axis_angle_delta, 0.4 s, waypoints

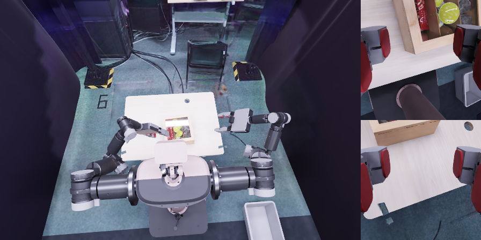R 444 -328 240, 36 51 -78, 92 -35 20, 91. L 410 84 174, 16 -42 -89, -16 -91 39, 90. Camera -159 -17 1466, 47 -3 -88, -7 -100 0

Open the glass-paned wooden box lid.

right position: 0.5 8.0 -5.0; rotation: 0.06 0.82 -0.56 24.3; gripper: 9.0
left position: -0.6 -2.0 -2.0; rotation: 0.28 0.50 0.82 0.1
